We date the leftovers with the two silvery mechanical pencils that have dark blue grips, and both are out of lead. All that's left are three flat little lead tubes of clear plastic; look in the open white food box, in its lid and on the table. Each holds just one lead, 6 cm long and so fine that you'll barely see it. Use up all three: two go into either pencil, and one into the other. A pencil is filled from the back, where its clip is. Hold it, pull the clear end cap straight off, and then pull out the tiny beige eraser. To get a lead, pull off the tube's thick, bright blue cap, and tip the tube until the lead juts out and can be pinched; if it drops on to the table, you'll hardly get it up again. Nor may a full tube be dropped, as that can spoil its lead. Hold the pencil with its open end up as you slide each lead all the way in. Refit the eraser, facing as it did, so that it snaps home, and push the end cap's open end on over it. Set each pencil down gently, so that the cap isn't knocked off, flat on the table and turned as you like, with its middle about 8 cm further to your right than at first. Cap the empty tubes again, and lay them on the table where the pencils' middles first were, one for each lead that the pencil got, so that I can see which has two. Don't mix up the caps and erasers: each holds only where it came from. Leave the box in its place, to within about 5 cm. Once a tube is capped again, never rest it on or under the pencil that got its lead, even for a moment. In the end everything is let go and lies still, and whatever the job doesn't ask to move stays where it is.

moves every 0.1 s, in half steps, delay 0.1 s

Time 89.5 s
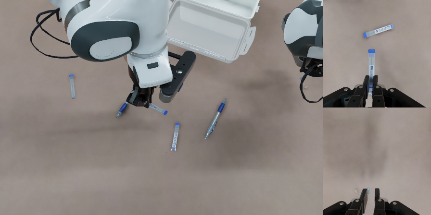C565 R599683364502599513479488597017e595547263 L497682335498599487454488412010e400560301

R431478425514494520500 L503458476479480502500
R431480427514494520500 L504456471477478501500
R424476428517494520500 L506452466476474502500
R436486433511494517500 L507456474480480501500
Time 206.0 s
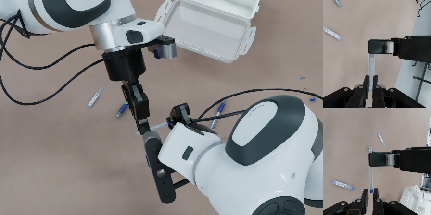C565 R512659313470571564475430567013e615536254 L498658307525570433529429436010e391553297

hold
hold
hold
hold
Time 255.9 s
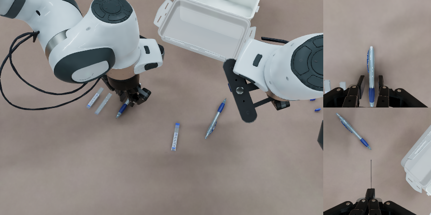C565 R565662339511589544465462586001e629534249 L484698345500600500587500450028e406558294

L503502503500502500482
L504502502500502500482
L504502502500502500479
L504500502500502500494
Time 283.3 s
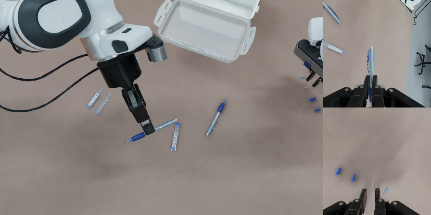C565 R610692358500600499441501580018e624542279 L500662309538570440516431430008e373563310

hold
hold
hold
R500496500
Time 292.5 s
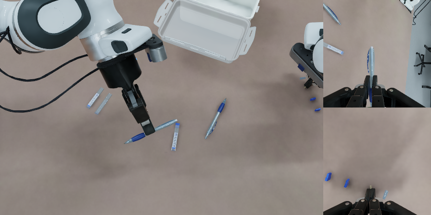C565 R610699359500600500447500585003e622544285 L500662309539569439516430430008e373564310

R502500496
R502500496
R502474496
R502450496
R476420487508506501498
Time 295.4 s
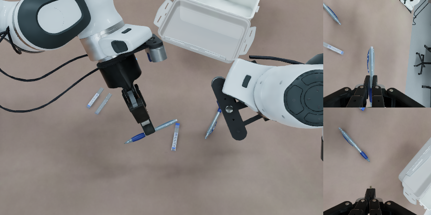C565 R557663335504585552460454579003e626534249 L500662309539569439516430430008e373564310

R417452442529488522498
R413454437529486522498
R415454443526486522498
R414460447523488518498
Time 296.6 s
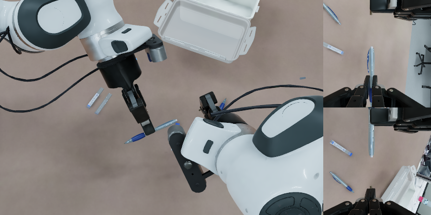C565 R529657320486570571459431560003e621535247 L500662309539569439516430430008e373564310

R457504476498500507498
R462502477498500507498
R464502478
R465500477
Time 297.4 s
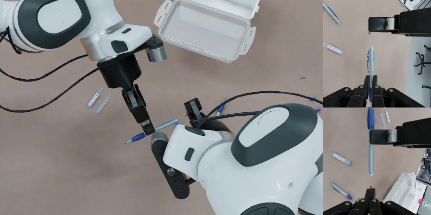C565 R523658318486570570460431560003e617536251 L500662309539569439516430430008e373564310

R483496483
R484496484
R484496484
R487496485
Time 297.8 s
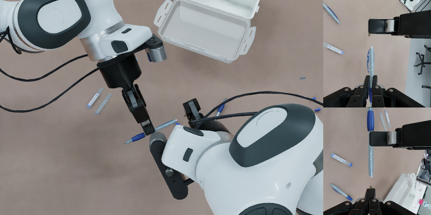C565 R522658317485570570460431560003e617536251 L500662309539569439516430430008e373564310

R491498489
R496500495
hold
hold
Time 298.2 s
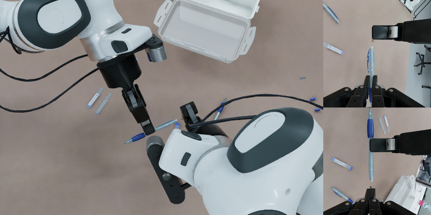C565 R520658316484569570461430560003e617536251 L500662309539569439516430430008e373564310

hold
R498502501
hold
R497502503
R494502502
R497502503
R497502503
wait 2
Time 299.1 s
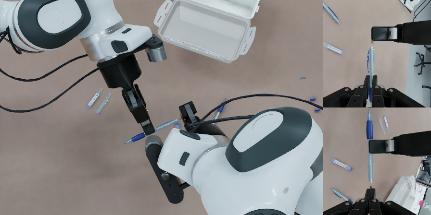C565 R519658316484570570461430560003e616536251 L500662309539569439516430430008e373564310

hold
R500502503499500498498
R500502503
R500500503
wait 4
R500500500
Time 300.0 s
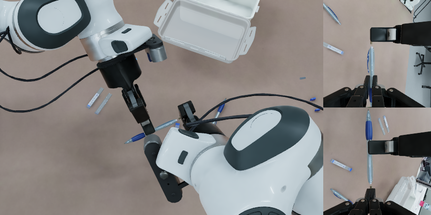C565 R519658316484570570461430561003e616536252 L500662309539569439516430430008e373564310

hold
hold
hold
hold
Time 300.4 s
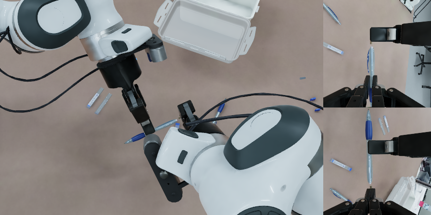C565 R519658316484570570461431560003e616536252 L500662309539569439516430430008e373564310

hold
R500502497
R499502496
R499502496
R497500497
R497500497
R497500497
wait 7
R499498498
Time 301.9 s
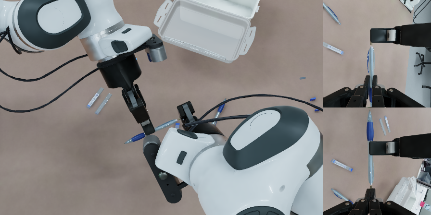C565 R519658316484570569461431561003e616536252 L500662309539569439516430430008e373564310

hold
hold
hold
hold
hold
R499500498
hold
hold
hold
hold
hold
hold
R500500503
hold
hold
hold
hold
R498500501
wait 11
R499500498
hold
hold
hold
hold
hold
R499502498
hold
hold
hold
hold
hold
hold
R497500497
R496500498
R496500498
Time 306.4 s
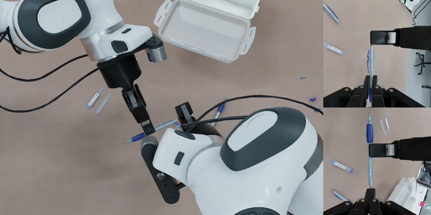C565 R518658316484570569461431561003e615536253 L500662309539569439516430430008e373564310

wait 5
R499500498
hold
R497500500
R497500500
R497500500
R496500498
hold
hold
hold
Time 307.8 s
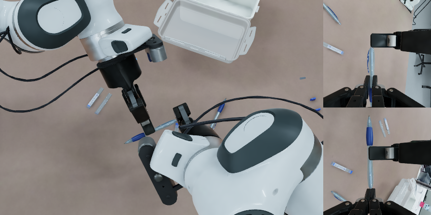C565 R517659315484570569461431561003e615536253 L500662309539569439516430430008e373564310

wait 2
R503500500
R504500502
R507500502
R508500504
R512498505
R516498507
R521496509
R525496511
R526496509
R525496508
R524496506
R524496506
R524496506
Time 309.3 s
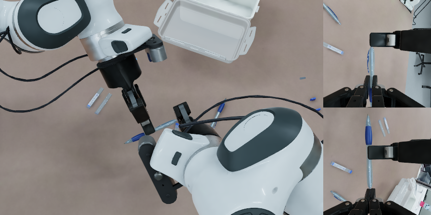C565 R517659316484570570461431561003e615536253 L500662309539569439516430430008e373564310

R519494505
R515490503
R511488501
R506488500
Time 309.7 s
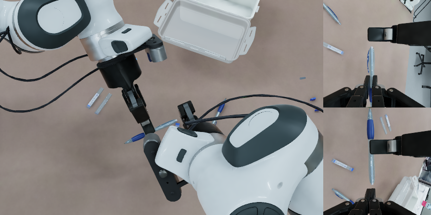C565 R520659316485571569462432562003e615536253 L500662309539569439516430430008e373564310

R502492499
hold
R496502501
R496504501
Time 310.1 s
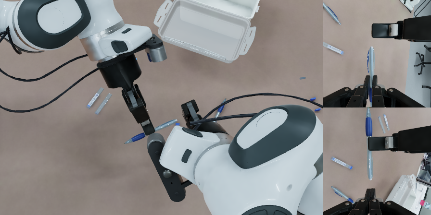C565 R521658316484570570462431561003e617536251 L500662309539569439516430430008e373564310

R496504501
R496504501
R496504501
R496504501
R496504501
R496504501
R496504501
R496504501
R496504501
R496504501
R496504501
R496504501
R496504501
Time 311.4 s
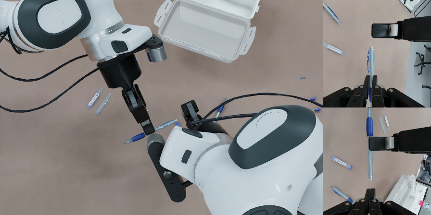C565 R521658316484570570461431561003e617536251 L500662309539569439516430430008e373564310

R496502501
R496500501
R496498501
hold
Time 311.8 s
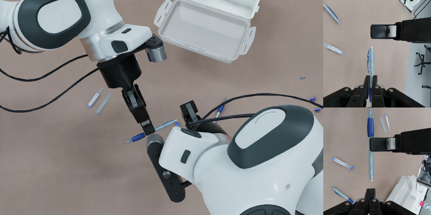C565 R520658316484570569461431561003e617536251 L500662309539569439516430430008e373564310

hold
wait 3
R526496509
R549492521499500498498
R575496533493504495498
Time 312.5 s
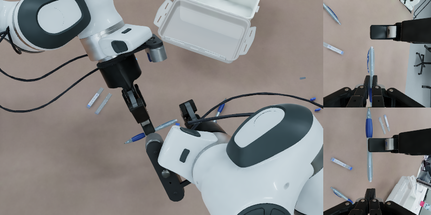C565 R520658317484570569461431561003e617536252 L500662309539569439516430430008e373564310

R599496540488506492498
R609492539487508490498
R615488534483512489498
R614488530481514490498
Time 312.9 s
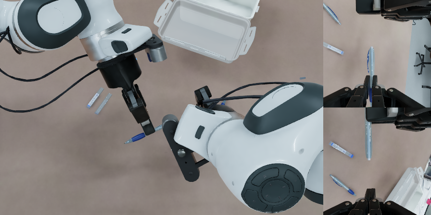C565 R530661325489575565460437566003e619535252 L500662309539569439516430430008e373564310

R611490527481514490498
R588488515485510494498
R587492513485510494498
R591496515482512494498
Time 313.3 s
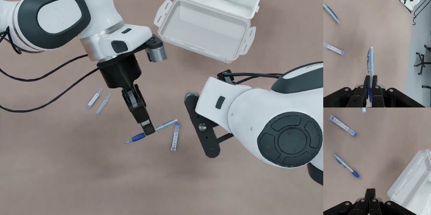C565 R543661331498581559460445574003e623534251 L500662309539569439516430430008e373564310

R599500521479512494498
R583496514483510496498
R583498514483510499498
R586502512482510500498
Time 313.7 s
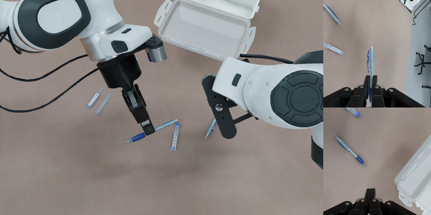C565 R554663337505586551462454581003e625534251 L500662309539569439516430430008e373564310

R594504515479510500498
R579500510483508501498
R579502510483508504498
R580508508481510505498
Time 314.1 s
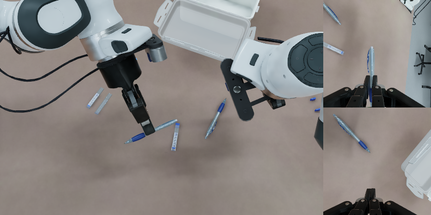C565 R565665342509590542465463586003e626534253 L500662309539569439516430430008e373564310

R587512510477510507498
R570508506481508505498
R572514508481506508498
R570520506479508510498
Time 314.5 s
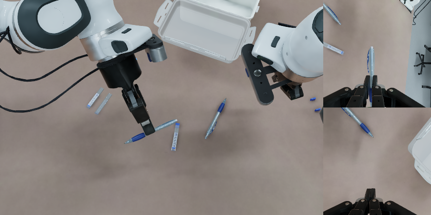C565 R577668346511594533469472591003e628534254 L500662309539569439516430430008e373564310

R579528510476508512498
R562524508482506510498
R563528513481506511498
R563534513479508512498
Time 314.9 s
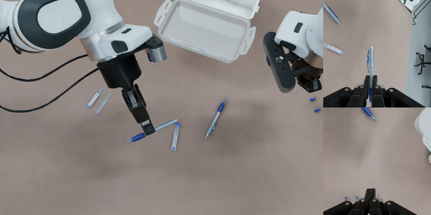C565 R588670349509597523473480594003e630534257 L500662309539569439516430430008e373564310

R569538517475508513498
R557528518482508510498
R556530523481508508498
R556534523479508510498
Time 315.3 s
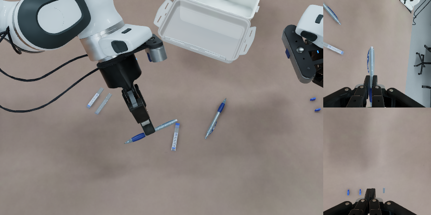C565 R598675352506599513476488596003e630535261 L500662309539569439516430430008e373564310

R562540524475508511498
R555558522479508510498
R540568519482506507498
R519562510488504505498
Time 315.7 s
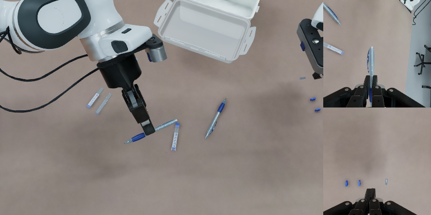C565 R608681355503600504480497598003e628537268 L500662309539569439516430430008e373564310

R500558506493502504498
R491548505497502505498
R488542502498502507498
R487532500500502506498
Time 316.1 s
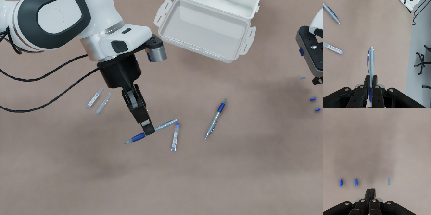C565 R611690356503600500480501598003e624540277 L500662309539569439516430430008e373564310

R487526500500502506498
R487522500501504507498
R487518500501504507498
R490516501501502507498
